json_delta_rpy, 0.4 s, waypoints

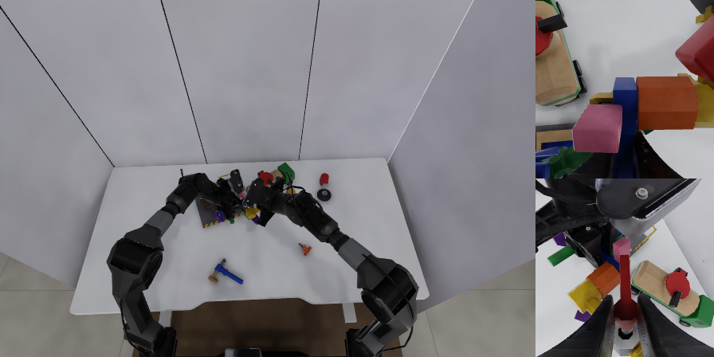R 354 10 280, 51 48 -71, 85 -38 36, 15. L 391 84 178, 18 -48 -86, -95 -30 -4, 10. Camera -105 -28 1071, 56 1 -83, 2 -100 -1

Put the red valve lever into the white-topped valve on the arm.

{"right": {"position": {"x": -1.7, "y": -0.5, "z": 0.3}, "rotation": {"roll": 0.4, "pitch": 0.3, "yaw": -0.3}, "grip": 0.00}, "left": {"position": {"x": 2.2, "y": 1.1, "z": 0.8}, "rotation": {"roll": 0.0, "pitch": -0.5, "yaw": 0.5}, "grip": 0.00}}
